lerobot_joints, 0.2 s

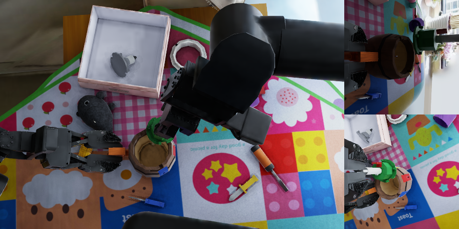R joints -92 -29 90 -107 52 -68 42, 344 12 238, 8 24 -97, -90 43 3, 4. L joints -10 48 -37 -84 18 -15 -64, 316 126 67, -7 -88 -47, -100 8 0, 16. Camera 144 16 1115, 23 -2 -97, -9 -100 0
{"right_j1.pos": -92.3, "right_j2.pos": -28.6, "right_j3.pos": 90.0, "right_j4.pos": -107.1, "right_j5.pos": 51.5, "right_j6.pos": -68.0, "right_j7.pos": 41.8, "right_grip.pos": 5, "left_j1.pos": -10.1, "left_j2.pos": 48.2, "left_j3.pos": -36.6, "left_j4.pos": -83.7, "left_j5.pos": 17.6, "left_j6.pos": -15.4, "left_j7.pos": -64.3, "left_grip.pos": 20}

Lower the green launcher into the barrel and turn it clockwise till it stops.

{"right_j1.pos": -94.0, "right_j2.pos": -25.3, "right_j3.pos": 93.7, "right_j4.pos": -106.9, "right_j5.pos": 42.6, "right_j6.pos": -62.4, "right_j7.pos": 50.8, "right_grip.pos": 0, "left_j1.pos": -10.1, "left_j2.pos": 48.2, "left_j3.pos": -36.6, "left_j4.pos": -83.7, "left_j5.pos": 17.6, "left_j6.pos": -15.4, "left_j7.pos": -64.3, "left_grip.pos": 0}
